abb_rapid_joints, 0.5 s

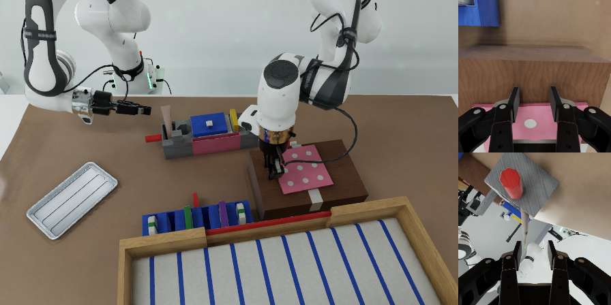R joints -2 -3 -19 -156 64 95 -14, 319 -272 112, -3 96 -28, -79 -20 -59, 40. L joints -47 18 14 -104 -2 122 51, 555 108 110, 0 4 -100, -98 -18 -1, 40. Camera 1060 -13 860, -60 1 -80, 1 100 0
T_ROB_R: MoveAbsJ [-1.8,-3.1,-18.6,-156.4,63.7,95.1,-13.7], vmax, fine, tool0;
T_ROB_R: g_MoveTo 40.3;
T_ROB_L: MoveAbsJ [-46.5,17.7,14.5,-104.1,-1.5,121.8,50.9], vmax, fine, tool0;
T_ROB_L: g_MoveTo 40.1;

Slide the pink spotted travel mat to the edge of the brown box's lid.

T_ROB_R: MoveAbsJ [-2.1,-2.2,-19.3,-156.3,65.6,93.4,-15.9], vmax, fine, tool0;
T_ROB_R: g_MoveTo 39.7;
T_ROB_L: MoveAbsJ [-45.7,19.4,13.6,-103.5,-4.1,123.4,53.2], vmax, fine, tool0;
